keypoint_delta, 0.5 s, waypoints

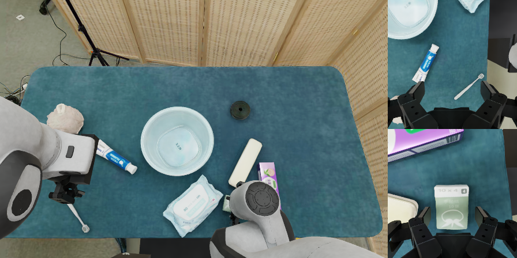R 140 821 42, 0 100 1, -24 1 -97, 68. L -268 559 102, 0 100 -3, -3 -3 -100, 85. Camera 856, 0 93 36, 100 0 0

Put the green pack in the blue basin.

R501516503491501457512498534
